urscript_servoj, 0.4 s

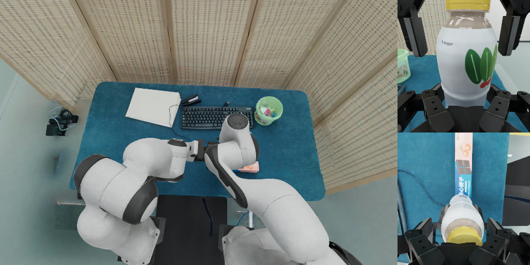R joints 23 -21 -4 -149 -2 127 62, 379 -120 232, -1 0 -100, -100 -5 1, 85. L joints -23 10 -1 -146 -109 114 112, 375 -126 170, 4 -97 -25, -100 -4 0, 52. Camera 65 -10 1181, 39 2 -92, 10 -99 2
servoj([0.4065, -0.3728, -0.0702, -2.6074, -0.0311, 2.2236, 1.0886]) # right
rq_move(1) # right
servoj([-0.4044, 0.1796, -0.0231, -2.5556, -1.9064, 1.9899, 1.9578]) # left
rq_move(99) # left

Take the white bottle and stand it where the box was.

servoj([0.4044, -0.3886, -0.0677, -2.6216, -0.0310, 2.2298, 1.0888]) # right
rq_move(219) # left
